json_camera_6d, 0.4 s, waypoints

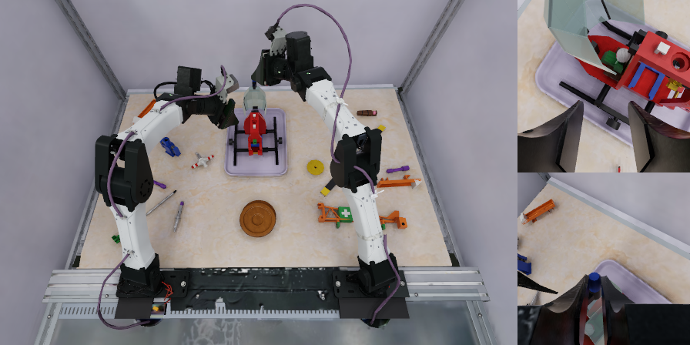R -9 -312 898, -70 -38 60, 71 -39 58, 14. L -87 -188 927, 74 -11 66, 50 74 -44, 48. Camera 855, -2 -49 -87
{"right": {"position": [-0.009, -0.312, 0.898], "rotation": [-0.015, -0.838, -0.545, 0.714, -0.391, 0.581], "gripper": 0.014}, "left": {"position": [-0.087, -0.188, 0.927], "rotation": [0.444, -0.660, -0.605, 0.501, 0.743, -0.444], "gripper": 0.048}}

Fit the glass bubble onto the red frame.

{"right": {"position": [-0.011, -0.296, 0.923], "rotation": [-0.015, -0.853, -0.522, 0.715, -0.375, 0.591], "gripper": 0.000}, "left": {"position": [-0.087, -0.188, 0.927], "rotation": [0.444, -0.660, -0.606, 0.501, 0.744, -0.443], "gripper": 0.048}}
